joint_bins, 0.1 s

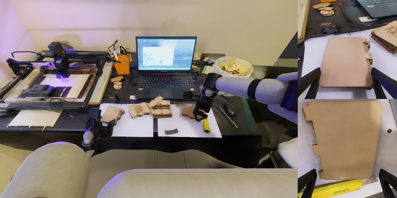R joints -50 24 -66 -59 12 48 -43, 542 -208 20, 1 1 -100, 86 -51 1, 89. L joints 31 40 7 -116 24 5 -13, 490 266 38, 90 -26 -35, -28 -96 0, 71. Torso joints 680. Base. Camera 63 60 624, 70 0 -72, 0 -100 0

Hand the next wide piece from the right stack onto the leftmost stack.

128 128 128 128 128 128 128 255 128 128 127 128 128 128 128 185 128 128 128 128
